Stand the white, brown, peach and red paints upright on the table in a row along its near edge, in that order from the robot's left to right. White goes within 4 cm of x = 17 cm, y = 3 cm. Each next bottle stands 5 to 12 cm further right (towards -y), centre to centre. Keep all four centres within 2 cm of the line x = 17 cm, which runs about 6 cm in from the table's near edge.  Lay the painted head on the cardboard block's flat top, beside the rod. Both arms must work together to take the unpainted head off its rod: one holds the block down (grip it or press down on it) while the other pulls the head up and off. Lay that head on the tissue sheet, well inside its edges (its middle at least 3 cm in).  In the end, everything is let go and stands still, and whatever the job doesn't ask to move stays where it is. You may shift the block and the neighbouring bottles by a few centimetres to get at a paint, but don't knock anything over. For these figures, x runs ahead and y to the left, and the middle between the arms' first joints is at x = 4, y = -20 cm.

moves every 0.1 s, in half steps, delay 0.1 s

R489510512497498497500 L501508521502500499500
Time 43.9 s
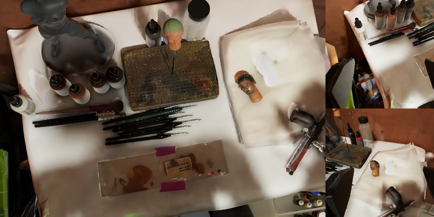C581 R576670264449525583586507551080e572678197 L440673241518559579597501477080e451671179

R476520521493496494500 L504516542
R460534536488496489500 L508528568505502497500
R450542545487494486500e509500513 L508538584506500499500
R437554557483492484500e515502524 L516550603509500498500
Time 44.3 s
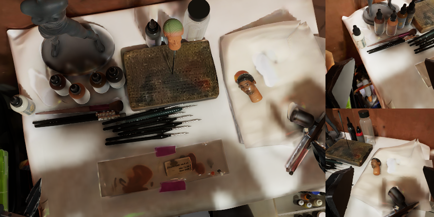C581 R570675269449532580585506552080e572679199 L441676252520555581597499476080e451675186

R427562563480488481500 L526558613509500498500e509532566
R424570566479490478500 L541558609506498499483e520532562
R425576564475490477500 L556556598506498499483
R438582553472492479494 L562546577506498499464
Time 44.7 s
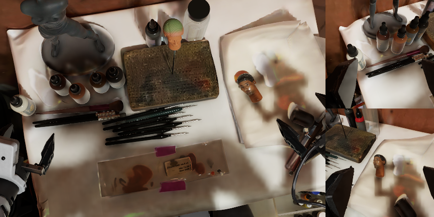C581 R559685279448545573582503557080e574679206 L446685269519550584598498479068e453680195

R451586542472496479494 L553536560505496503471
R466580529476498480485 L541520541505496505480
R476568521480498483488 L534510531505498505493
R488550514485498486491 L518500519
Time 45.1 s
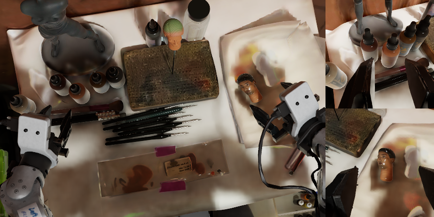C581 R550700287453563561580502559064e574680216 L455693278516549585598498482032e459685201

R491534510488500489500 L512494511
R496516507496500493500 L506490508
R499504506 L506488508
R502496507 L505488505
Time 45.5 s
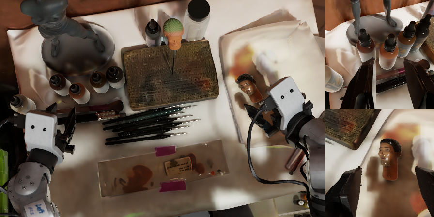C581 R549705287455569557580503560061e574680219 L456694279516549585598498482031e460686202

R502494507 L505488505
R502492507 L505488505
R501492506 L505488505
R501492506 L505488505
R501492506 L505488505
R501492506 L505488505
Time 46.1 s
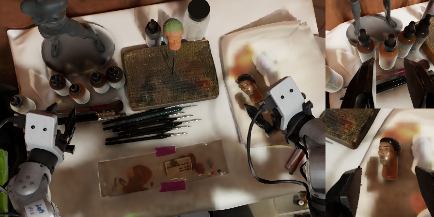C581 R549705287455569557580503560061e574680219 L456693279516549586598499482031e460686202

R501492506 L503492505
R501492506 L501496502
R499494504
R500496502
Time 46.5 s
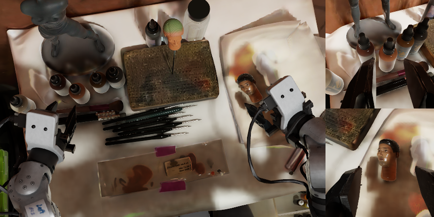C581 R549705288456568558580502560061e574680219 L456693280516548586598499482031e460686202

hold
hold
hold
R492514517 L506506518
R483530529 L510516533
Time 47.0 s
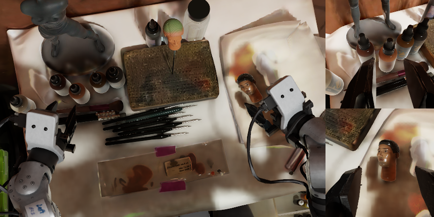C581 R549705288456568558580501560061e573680220 L456692280516548586598500482031e460686203

R477542534 L511526538
R476544531 L508530535
R476538529 L507528532
R477534527 L507526532
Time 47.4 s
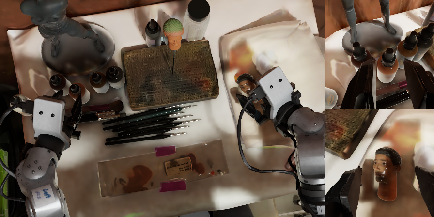C581 R545711294456568558580501559061e570681223 L458696286516547587598500482031e462686207

R481528520 L506522524
R484524515 L504518519
R488512507 L502510511
R491504504 L501504506
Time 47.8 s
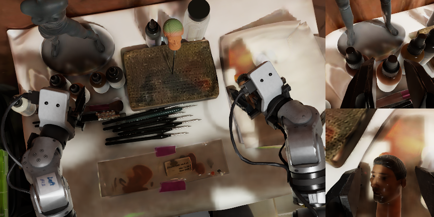C581 R543715297457569558580501559061e568682226 L459699291516548586598500482031e463686209

R493500502 L501502502
R493500502
R493498502
R491498502
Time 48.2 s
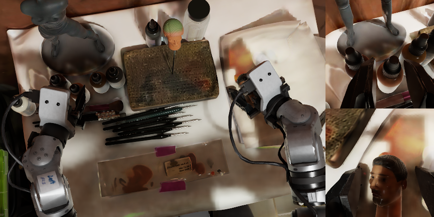C581 R543716297457569558580501559061e567682226 L458700291516548586598500482031e463686210

R491498502
R494498501
R492498500
R492498500
R494498501
R494498501
R494498501
R494498501500500502460 L500500500500500498469
R492498500500498502460 L500498500500500498469
R494498501500498502460 L500498500500500500482
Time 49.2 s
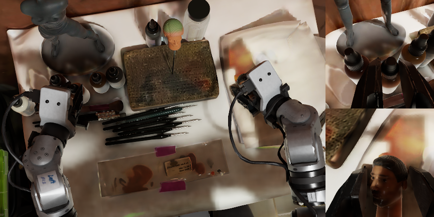C581 R543716297457569558581501559036e567682226 L459700291516548586598499482019e463687210

R493498502502498500465 L498500500500498500482
R494498501502500500465 L500500500500498500482
R496498501502500500465
R492478500 L501478494
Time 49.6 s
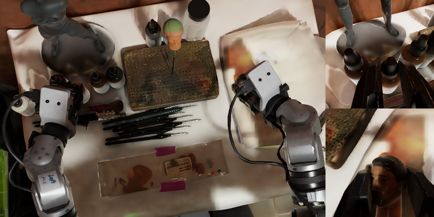C581 R543716298457569558580500559036e567682227 L459700291516548586598499482019e463686210

R490460500 L505458489
R475440502 L514446468500510500490
R462428505 L522446450500518500490
R433448513498498501490 L540468419500534498490
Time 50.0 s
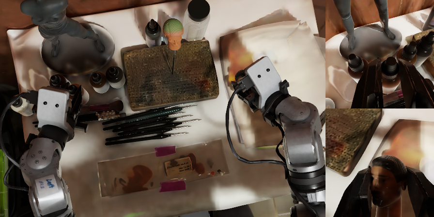C581 R540708298457568559581500559036e566681229 L460693288518548586598500480019e461686208

R413472518498496501490 L551488399500544498490
R409494519 L559498385502552499490
R417506519 L561490385506556499490
R435518515 L561492383506556499490
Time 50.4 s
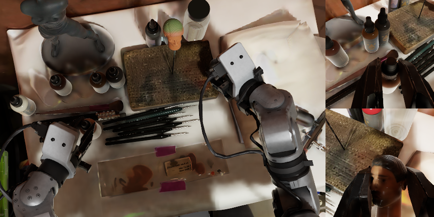C581 R523702302454567558580501561036e558681237 L470693267543550575587497451019e459682191

R450524512 L561490383508556500490
R463528507 L555492392506552499490
R467528508 L548494403506548499490
R476522506 L539502423504538501490
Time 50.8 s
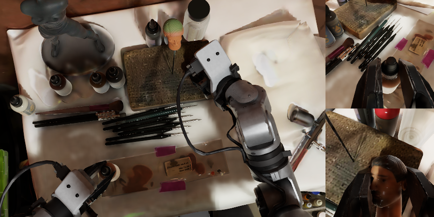C581 R517707304456569558580501560036e552681238 L480693247565548559567499426019e461676176

R481520504 L530512437504530501490
R485508501 L519526457502518500490
R488504499 L511536470498510500490
R490500498 L504534483
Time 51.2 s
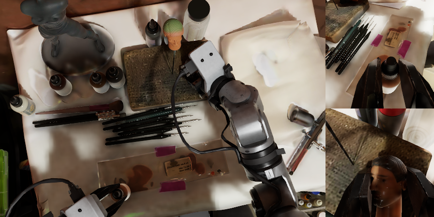C581 R516710305456569558580501560036e550681238 L484696240573547551556502417019e464674171

R490500498 L503530486
R490500498 L500520490
R490500498 L500512490
R490500498 L500506492
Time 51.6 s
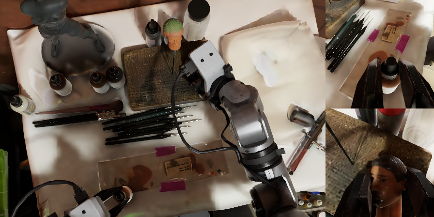C581 R516710305456569558580501560036e550681238 L485699239573547549556501417019e465674170

R490498498 L500502492
R490498498 L500502492
R492500498 L500502492
R492500498 L500504492
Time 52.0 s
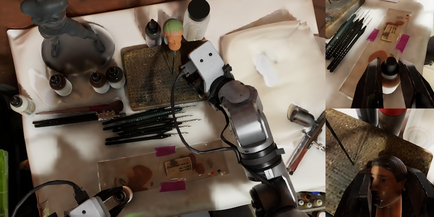C581 R516710305456569558580501560036e550681238 L485699239573547549555501417019e465674170

R492498498 L500504492
R492498498 L499502494
R492498498 L499502494
R494498499 L499502496
R494498499 L499502496
R494498499 L499502496
R494498499 L499502496
R494498499 L499502496
R494498499 L499502496
R496498499 L499502496
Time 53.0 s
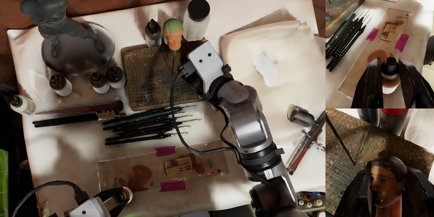C581 R515710304456569558580501561036e550681238 L485700239573547549556501417019e465674170

L499500496
hold
hold
hold
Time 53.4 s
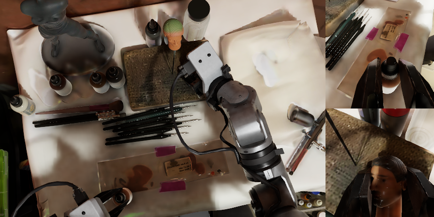C581 R515710304455568558579501561036e550681238 L484700238573547549556500417019e465673170

hold
R498500500500498500519 L500500498500502500520
R498500500500498500519 L500500498500502500520
R500500500500500500516 L500500500500500500515
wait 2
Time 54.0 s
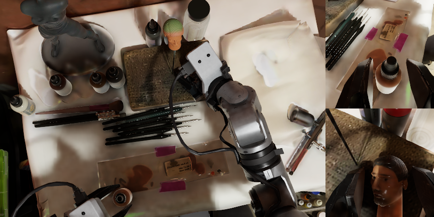C581 R515710304455569557579501561054e550681238 L485700238573547549555500417037e465673170

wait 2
R508482492502500500500 L491484494
R515466481505500503500 L481466487
R524444471513500507500 L474448504502496500500
R525430465518498509500 L473438526502490499500
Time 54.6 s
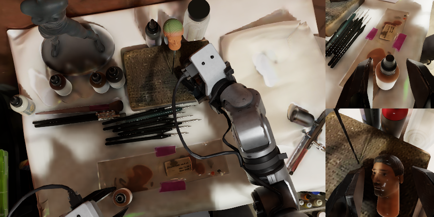C581 R517705302454566560579500561054e552682235 L482695237573548549556500417037e462672170

R518408467534496512500 L485448560500482498500
R511394470547496518500 L498464584500478500500e446518561
R504426483536498513500e517510463 L502484558498484500500e462510544
R501458496519498507500e513502489 L504500519494492499500e484502517
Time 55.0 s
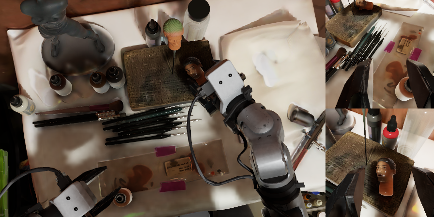C581 R519692297449550570579495561054e556684229 L480687248568547557563502422037e457674176

R498450493527496509500 L506500543497486497500
R498460491523498508500e512504478 L506498543498490500500e484516541
R499472494515500506500e514500487 L505502524498494500500e488508526
R499494498e514498501 L500506502e498498501
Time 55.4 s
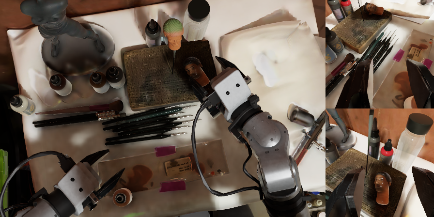C581 R519684296446537576579489561054e558685225 L482687254565547560568500426037e454676182

R499502498e516496502 Le500500502
R497464489520496509500 L506494545500492500500
R498464489521498507500e515500479 L504494544500492500500e488514549
R498472493515498506500e515498487 L503502523498494501500e493508529
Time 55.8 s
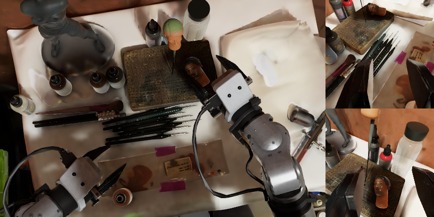C581 R519679295445529578579487560054e561685224 L482685259563546562570500428037e453677186

R486460497524500510500 L514518545496488501500
R489468495520500509500e506500485 L513510548500490502500e498516549
R483446494534500514500 L525520574498486501500
R488464497522500510507e507500489 L513520548495488503494e505514548
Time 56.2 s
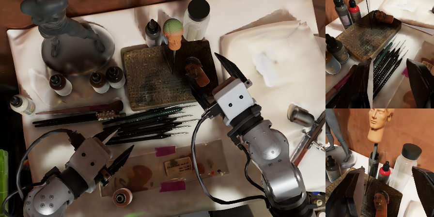C581 R517673295444515581579482558054e562685221 L486687266561546565573499432037e453680196

R480462497526502512507 L529532569497488503494
R487484501513502507500e503500497 L518530544497492503500e514512536
R482474500518502511500 L533540566499492504500
R489486502511502507500e504498501 L520528546501494504495e521510534
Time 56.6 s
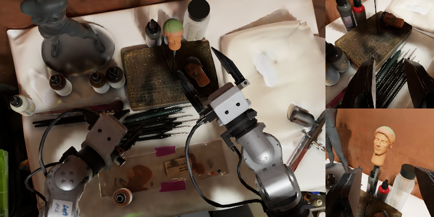C581 R514667295444502583581480555060e561685221 L490691274558547567577497436032e455683204

R487484501513502507500 L531532559501494502495
R487486501513502505500 L537538567503492505500
R489490502509500506500 L542536574503492503500
R496496501 L534534564503492505500
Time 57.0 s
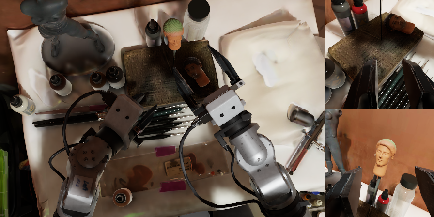C581 R512664295445492583582479553060e561685221 L498699286554547569580497440027e461685212

L524524547503494505500
L518514537503496505500
R502504500 L508502525505498505500
R500504500 L504494515505500503500
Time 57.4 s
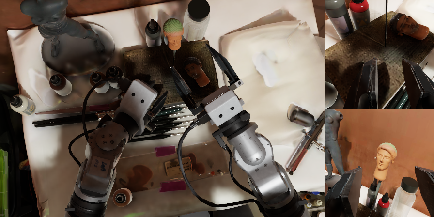C581 R512663295445491583582479553060e561685221 L501704292551549570582496443027e465686216

L503490511505502503500
R502504500 L503488511506502501500
R502504500 L503488511506502501500
R502504500 L503486511506500501500
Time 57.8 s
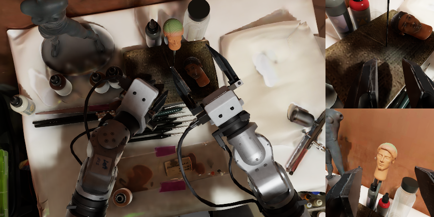C581 R511663295445491583582479553060e561685221 L501704292551549570582497443027e466686216

R502504500 L502486511505500503500
R502504500 L502486511505500503500
R502504500 L502486509505502503500
R502504500 L503484511508502502500
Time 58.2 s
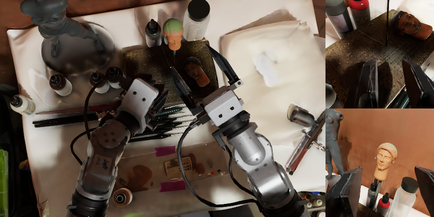C581 R511663295445491583582479553060e561685221 L501705292551550570582496443027e466686216

L503484511508502502500
L503484511508502502500
L502486509
L502486509
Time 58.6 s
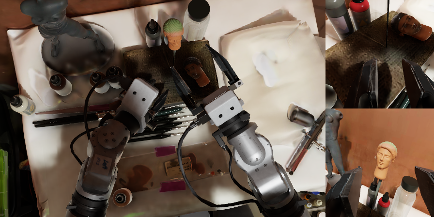C581 R512664295445491583582479553060e561685221 L501704292551549571582497443027e466686217

L502488509
R491496518 L514496526
R481492535 L525504541
R475492543 L529516548
R477498542 L528522544
R478500538 L522526536
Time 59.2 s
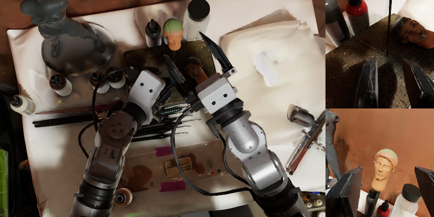C581 R508662301445491583582479553060e558684227 L505708298552549570582496443027e469686221

R479498536 L517526531505500503500
R483498529 L513518524505502503500
R486496523 L512516517
R493496513 L506514508
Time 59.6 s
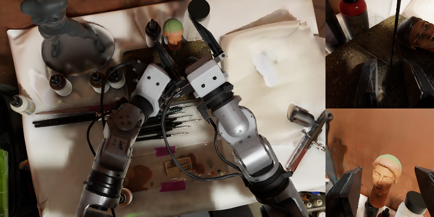C581 R505663306445492583582479553060e555683232 L507711302552545572582498443027e472685223

R495494505 L503514503499500506500
R498492501 L502512500497500505500
R498492501 L502512499497500505500
R498492501 L500512498494502507500
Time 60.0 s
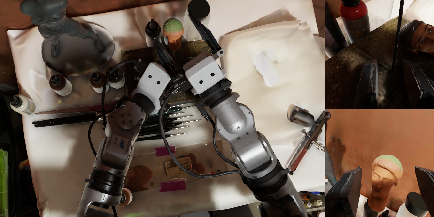C581 R505663307445493583582480553060e554683233 L507711303552544573582498443027e472685224

R498492501 L500512498494502507500
R498492501 L500512498495502505500
R496490501 L502510499497500505500
R498492501 L502510499497500505500
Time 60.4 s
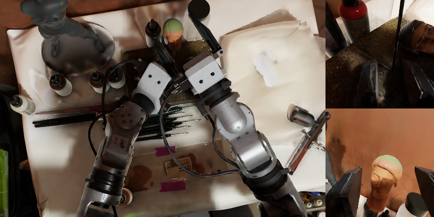C581 R505663307445492583583479553060e554683233 L507711303552544573582498443027e472685224

R498494500 L500512498495500505500
R498494500 L500512498497502505500
R498494500 L502512499497502505500
R498494500 L503512497495502505500
R498494500 L500512498494500507500
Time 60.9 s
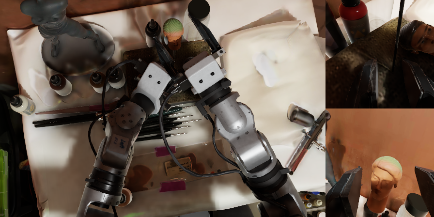C581 R505662307445492583583479553060e554683233 L507711303552544573582499443027e472685224

R498496500 L500512498494500507500
R498494500 L500510498495502505500
R498494500 L500510498497502505500
R498496500 L502510499497502505500
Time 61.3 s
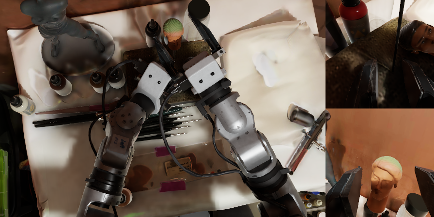C581 R505662307445492583583479553060e554683233 L507711303552544573582499443027e472685224

R498494500 L502510499497502505500
R498494500 L500512498494500507500
R498496500500500500460 L500512498494500507473
R498496500500500500460 L500512498495502505473
R498494500502500500460 L503510495495504505488
R500494502502500500466 L499512498497500505500
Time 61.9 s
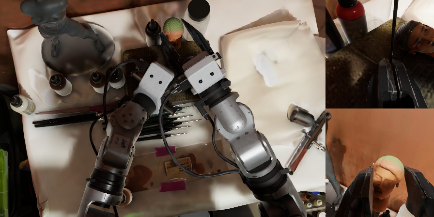C581 R504663307445493583582480553034e554683233 L508711303552544573582498442002e473685224

R500494502502500500467 L498510500497500505500
R500494502502500500467 L499510498497500505500
R500480500 L499512498495500505499
R500464500 L499512498495500505499
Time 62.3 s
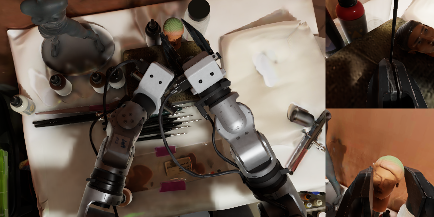C581 R504663307445493583582480553034e554683234 L508711303552544573582498442002e473685224

R504452501 L499512498494500507499
R506442499503500503490 L499512498497502505499
R525444500500500502490 L499510498497502505499
R539486501482500498490 L499512498497502505499
